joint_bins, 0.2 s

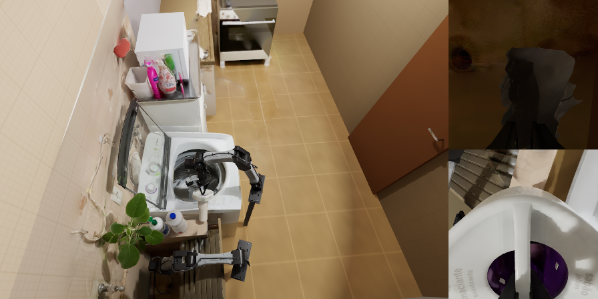R joints 10 111 91 -76 -48 -29, 320 -49 633, -19 72 -67, 51 -51 -69, 7. L joints 18 183 126 -28 0 1, 464 379 171, 8 2 -100, 29 -96 0, 13. Camera 59 395 1939, 14 -50 -85, -96 -27 0

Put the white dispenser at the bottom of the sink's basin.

135 131 126 131 124 132 0 128 148 155 119 128 128 0
